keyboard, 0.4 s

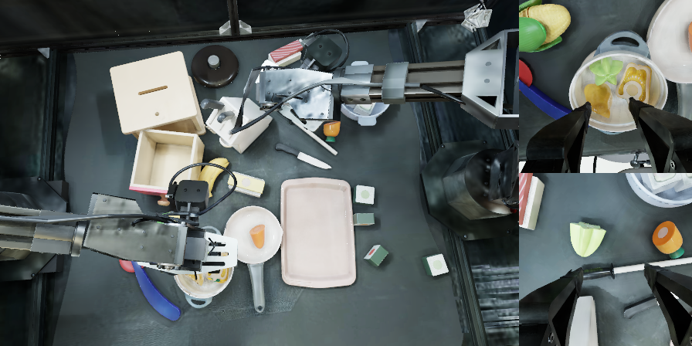R 84 631 308, 30 89 34, 71 2 -70, 60. L -111 631 -8, -4 100 -6, 100 4 -1, 38. Camera 714, 1 97 24, 100 -1 0

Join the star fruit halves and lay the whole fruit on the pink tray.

R> a12 f2 w19 k1 e9 L> d1 x1
